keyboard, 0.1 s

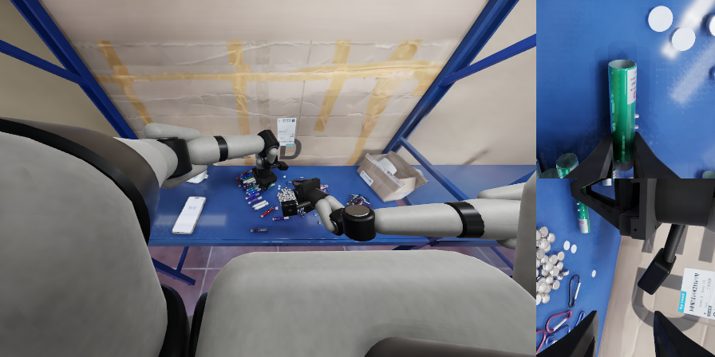R 96 410 346, -44 40 80, -19 -92 35, 33. L -16 516 426, 1 100 -1, 52 -1 -86, 11. Base. Camera 532, 0 73 68, 100 0 0

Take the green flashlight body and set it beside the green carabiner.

R> a1 w1 L> d4 r15 s3 k2 l1 x7
